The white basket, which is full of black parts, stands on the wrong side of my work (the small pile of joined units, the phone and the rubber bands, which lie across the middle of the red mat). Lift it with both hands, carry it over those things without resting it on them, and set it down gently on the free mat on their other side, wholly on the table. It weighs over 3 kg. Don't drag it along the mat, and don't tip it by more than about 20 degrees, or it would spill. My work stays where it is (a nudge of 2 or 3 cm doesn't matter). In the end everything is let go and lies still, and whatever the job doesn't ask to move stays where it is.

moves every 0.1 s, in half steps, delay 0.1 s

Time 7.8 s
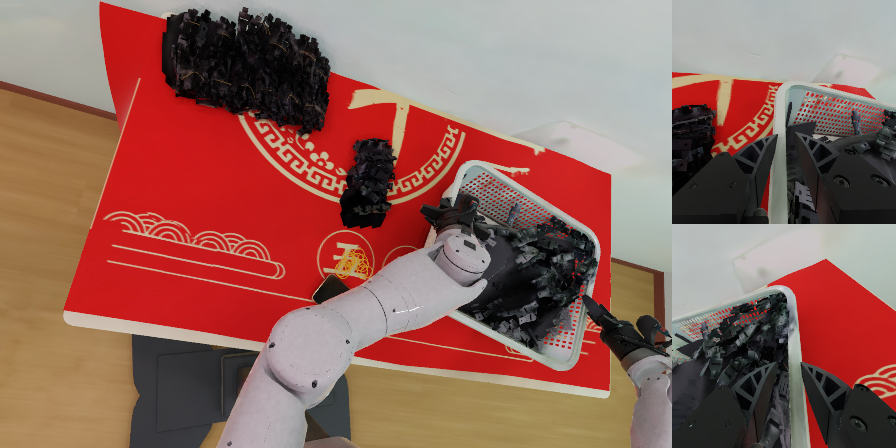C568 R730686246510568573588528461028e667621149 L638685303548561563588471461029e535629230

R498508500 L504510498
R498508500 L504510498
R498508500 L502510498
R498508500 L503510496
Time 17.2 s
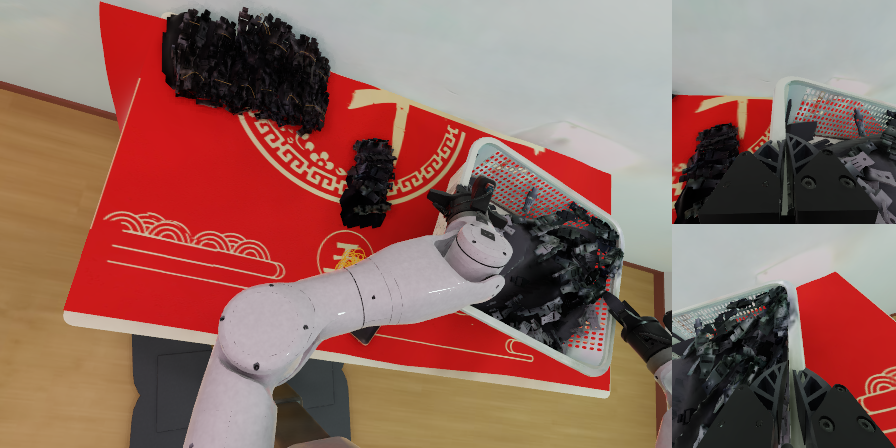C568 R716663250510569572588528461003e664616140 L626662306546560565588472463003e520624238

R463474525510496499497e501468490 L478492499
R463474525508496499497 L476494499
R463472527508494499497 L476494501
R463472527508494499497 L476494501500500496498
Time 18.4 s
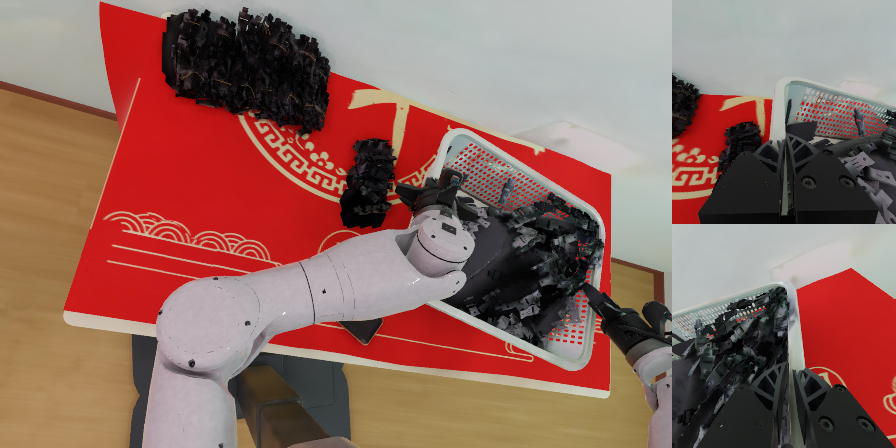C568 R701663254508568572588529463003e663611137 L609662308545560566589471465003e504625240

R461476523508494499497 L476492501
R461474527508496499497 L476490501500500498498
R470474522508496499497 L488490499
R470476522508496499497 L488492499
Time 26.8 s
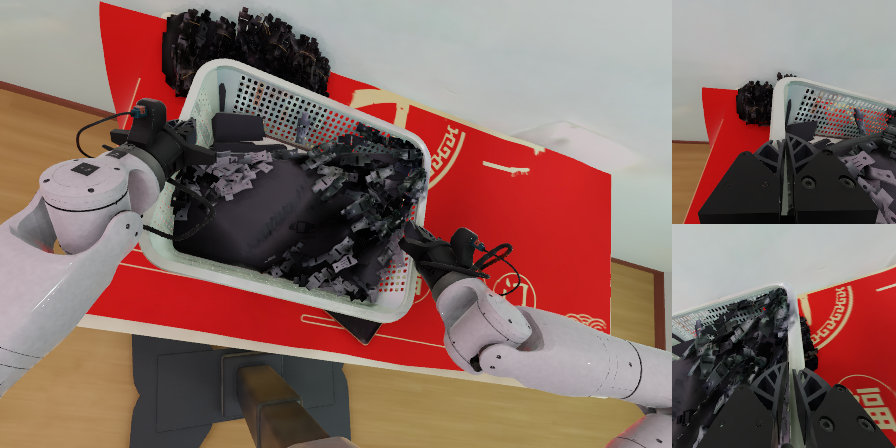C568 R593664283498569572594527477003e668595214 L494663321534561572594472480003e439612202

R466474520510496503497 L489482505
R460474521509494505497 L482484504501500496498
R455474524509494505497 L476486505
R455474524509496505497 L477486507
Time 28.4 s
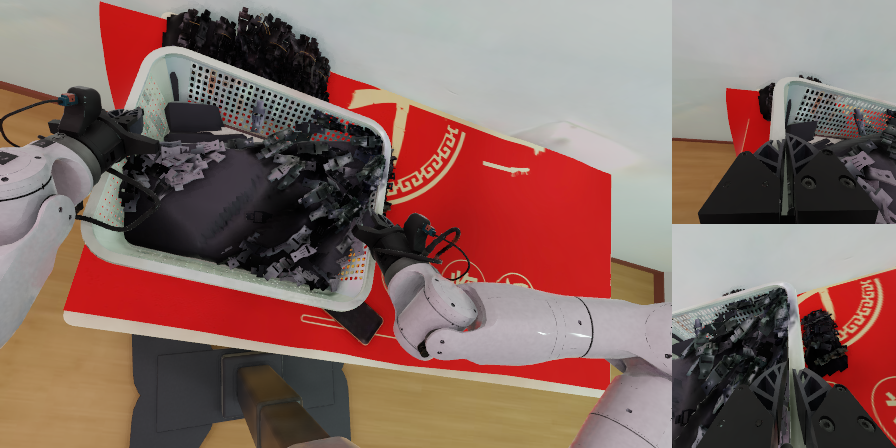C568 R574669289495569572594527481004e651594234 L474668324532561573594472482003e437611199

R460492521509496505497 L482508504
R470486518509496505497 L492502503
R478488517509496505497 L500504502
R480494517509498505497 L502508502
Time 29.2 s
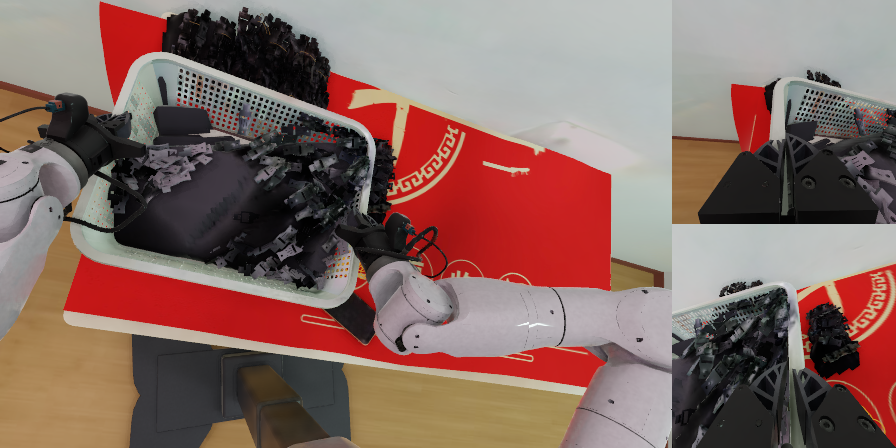C568 R570675290495569573594527481004e646597238 L470674324532561573594473482003e438613200

R482490516507496505497 L504506501
R482490516507496505497 L504506501
R482488516509498505497 L506502501
R482488514509498505497 L506502501
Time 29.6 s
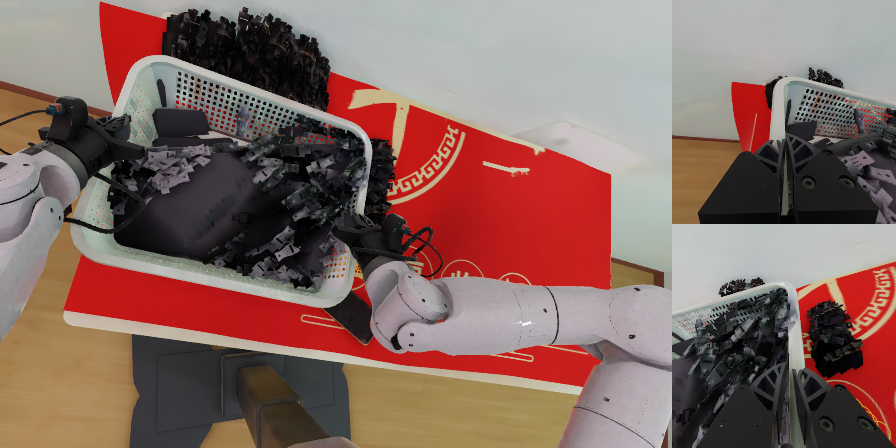C568 R570678290495568573594527481003e645599239 L469676324531561573594473482003e438614200

R482486516506498503497 L506500501501500494498
R484484516506498503497 L506500501
R484484516507496505497 L506500501
R484486514509496505497 L506500503
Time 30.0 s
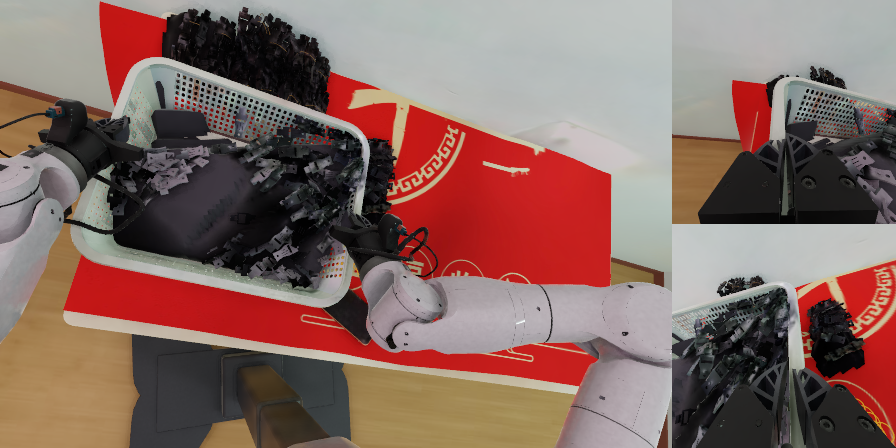C568 R569679290495569572595526481004e644599239 L469678324531561573594472483003e438614200

R482486514509498505497 L506498503
R482486514507498505497 L506498503
R482484516507498505497 L506498501
R484484516507498505497 L506498501
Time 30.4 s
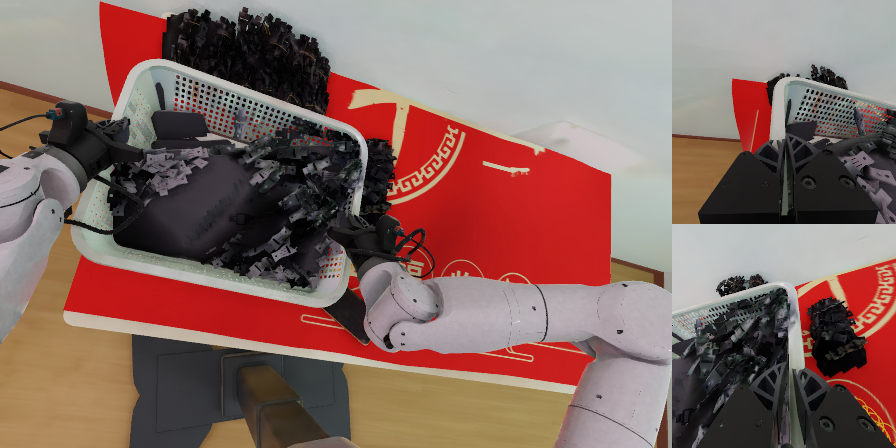C568 R569681290495569573595526481004e644600240 L468680324532561573594472483003e439615201

R482484516507498505497 L506498503
R482486516509498505497 L506498503
R482484516509496505497 L506496503
R484480514507496505497 L506494501
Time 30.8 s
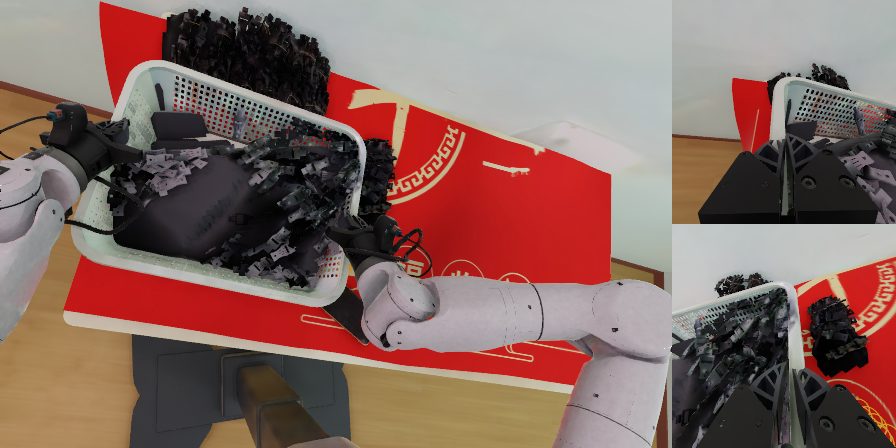C568 R569682290495568573595527481004e643601240 L468681324532561573594472483003e439615201

R484478514507498505497 L508492501
R484476514507498505497 L508492501
R484476514507498505497 L508490501
R484476516507498505497 L508490503
R484476516507498505497 L508490503
R484476516507498505497 L508490503
R484476516507498505497 L508490503
R484484516511496505497 L506500503505500495498
R482492518514496502497 L506508503507500493498
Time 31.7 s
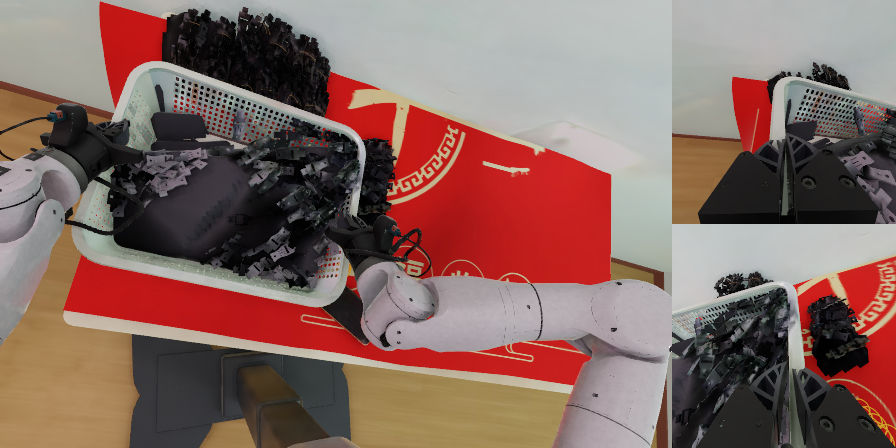C568 R569683290495568573595526482004e643602240 L468682324532560574594472482003e439616201

R482496516512496502497 L504516501507500493498
R482494514510496503497 L504514500505500493498
R482492516510496503497 L506510501503500496498
R482492516510496503497 L504508501503500496498
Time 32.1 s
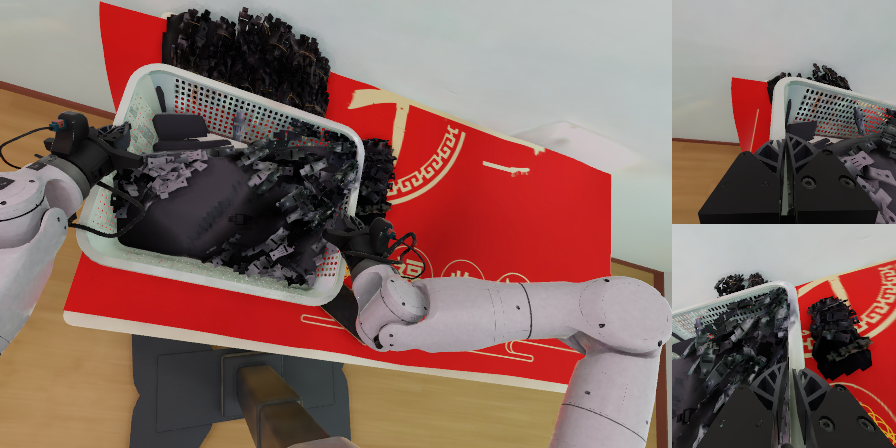C568 R569686291496565575595525483004e641603241 L468686324532557576594471482003e440617201

R482492516511496505497 L506508501503500496498
R482492516511496505497 L506508501503500496498
R482490516509498505497 L504506501
R480488515507498505497 L504504501
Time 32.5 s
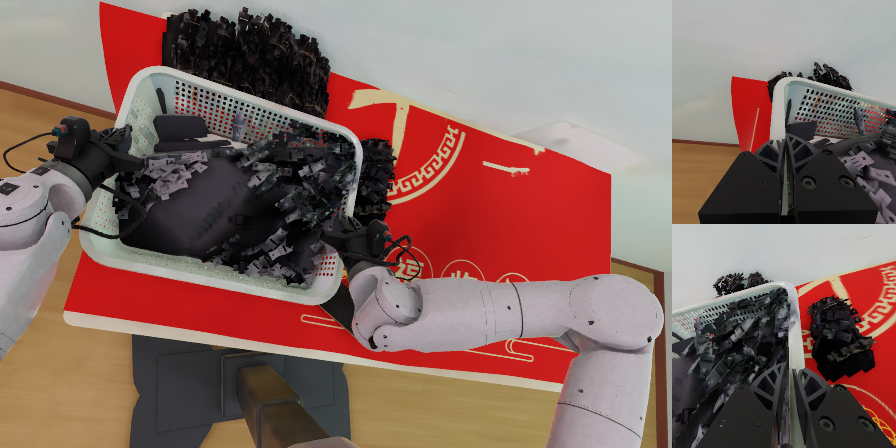C568 R569689291496564577596525484004e640605242 L468688324532555577594471482003e440619201

R482486514507496505497e504516498 L504504501
R482482516507496505497e505514495 L506500501
R485484512505498505497 L506500501
R487488510504498503497 L506502499
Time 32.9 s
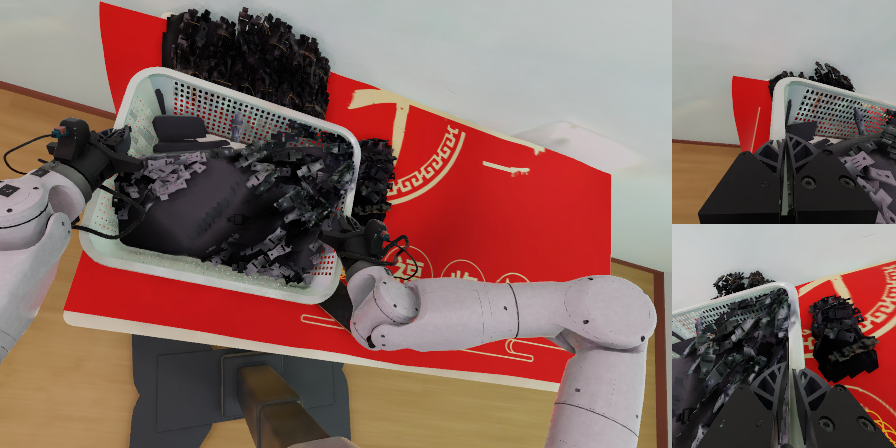C568 R569690292496564577596525485004e640607241 L468689325532555577594471482003e441619201

R489490507 L506504499
R489492505 L506504497
R491494505502500502497 L505506495
R492494503 L505508495
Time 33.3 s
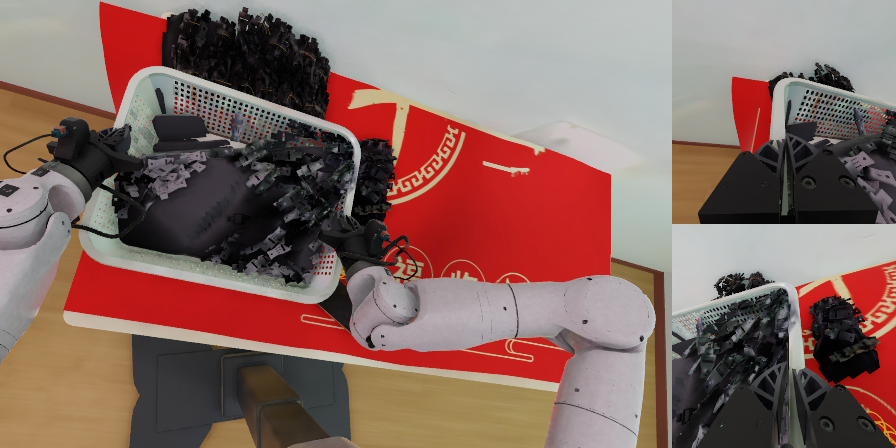C568 R569690292496563577595525484003e640607241 L468689325532554577594471481003e441619202

R492498503 L503508496
R494500501e503512496 L503510494498500498498
R496502500500498500497e505512495 L503512494
R496504499 L503514492
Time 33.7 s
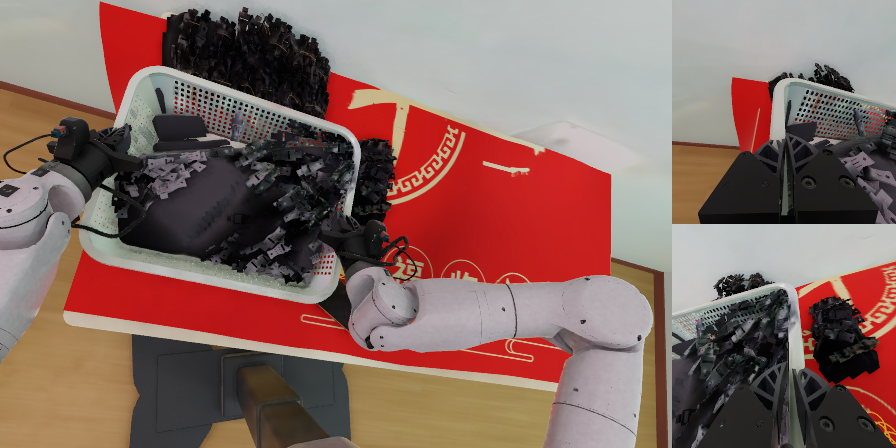C568 R569690292496563578596525484003e640608241 L468689325532554578594471481003e441620202

R498506496498500500497 L501516492496500500498
R498506496 L501516492
R498506496 L501516492
R498506496 L501516492
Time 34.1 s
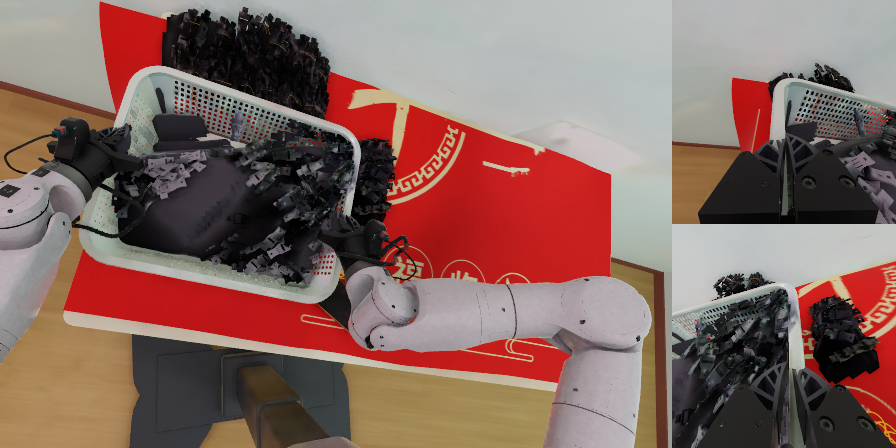C568 R568690292496563578595525484003e640609241 L468689325532554578594471481003e441620202

R498506496 L503516492
R498506496 L503516490
R498506496 L501516490
R498506496 L501516490
R498506496 L503516490
R498506496 L503516490
R498506496498498500514 L501516490496500499514
R498506496498498500510 L501516490496500499511
R500504498498500500507 L501516490496500499508
L493518489
L493518489
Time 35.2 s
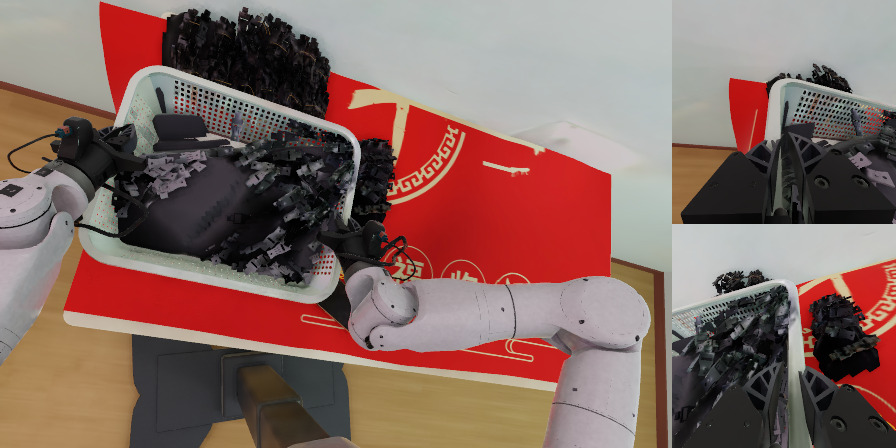C568 R568691291496564577596525484013e640609241 L469689326533553578593470480014e441620202

L493518489
R506494499500500500515 L485512490494498501515
R512488499500500500515 L479504493494498501515
R513472494500500500521 L473484495498498502520
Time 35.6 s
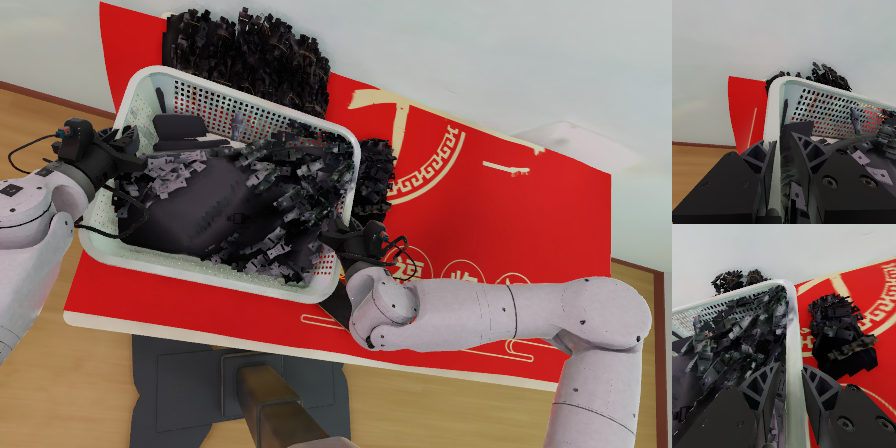C568 R570690291496564576596524484026e642608240 L469689325534554577593470480027e440619201

R511460493500500502513 L469472494498498502513
R514446484500500502507 L468452486498498500507
R515434478 L465438480
R512430470 L463434474
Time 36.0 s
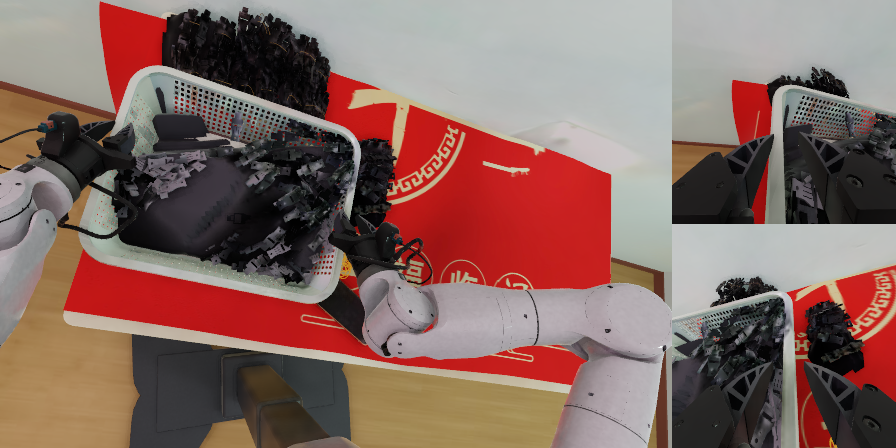C568 R572680288496564576596525484039e646603238 L465680323534555576593469480039e438615198

R512434468 L462438470
R508450471 L467454474
R505462479e507468493 L471468479
R503480490e500478500 L480488486
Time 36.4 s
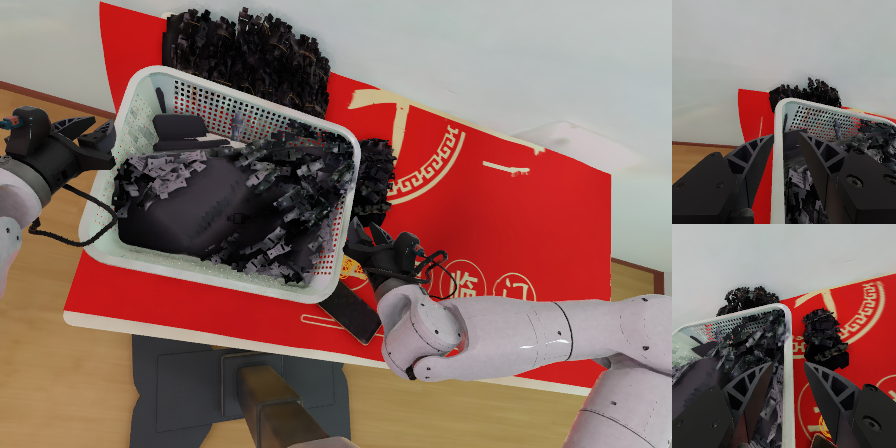C568 R574670282496564576595525484039e650598235 L461670318534554577593469480039e435610192

R502492498 L485498494
L489504495
L491506495
L491506495
L490506497
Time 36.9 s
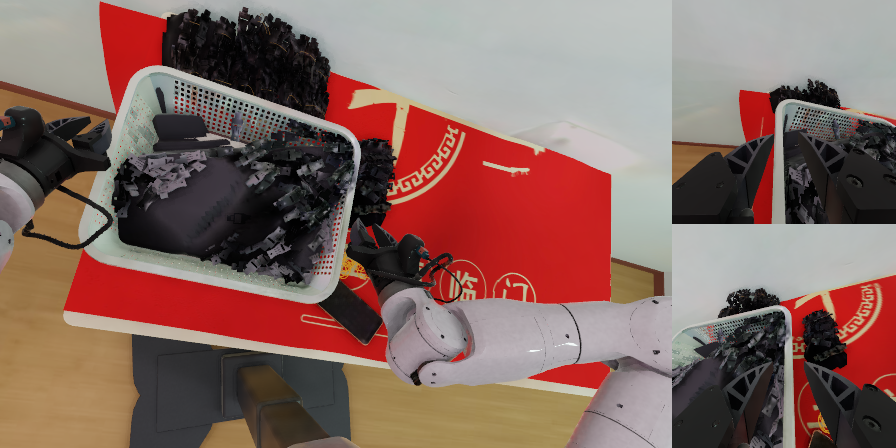C568 R574669282495564577595525484039e650596235 L461669318534554577593469480039e434609191

L490506497
L487506496
L489506495
L490506497
L490506497
L490506497
L490506497
L490506497
L490504497
L494504497
L496504497
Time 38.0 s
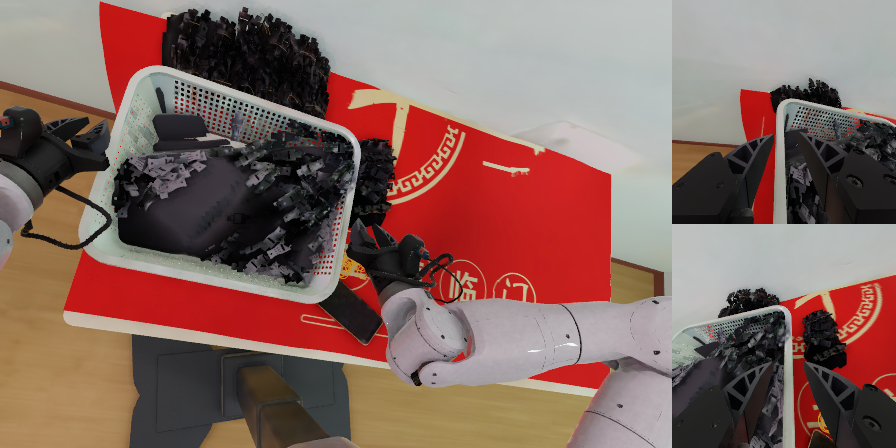C568 R574669282495564577595525484039e651596235 L460669318533555577593470481039e434609191

L496502499
L498502498
L498504498
L498504498
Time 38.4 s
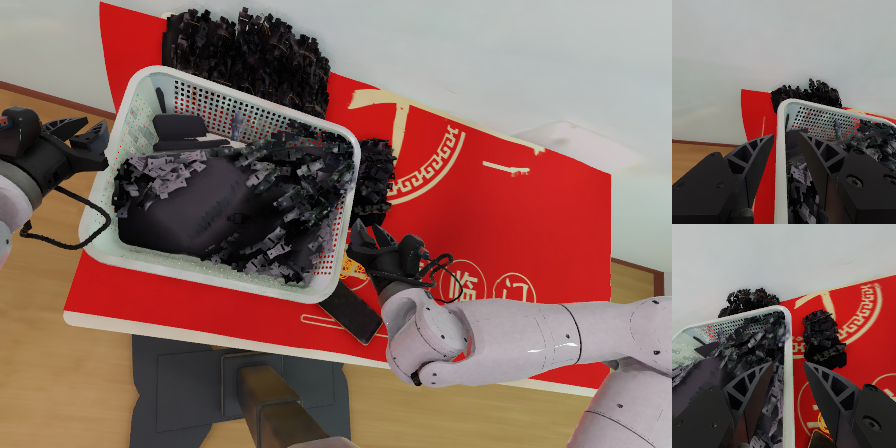C568 R574669282495564577595525484039e651596235 L459669318533555577593470481039e434609191

hold
hold
hold
hold
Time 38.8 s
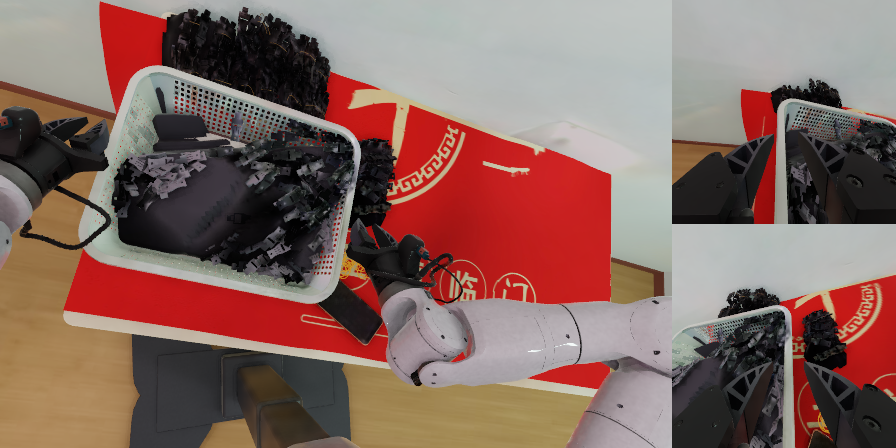C568 R574669282495564577595525484039e651596235 L459669318533555577593470481039e434609191

hold
hold
hold
hold
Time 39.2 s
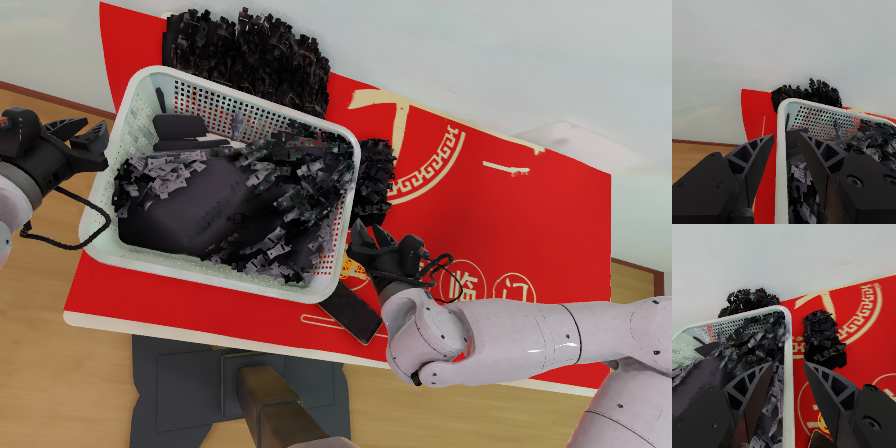C568 R574669282495564577595525484039e651596235 L459669318533555577593470481039e434609191

done
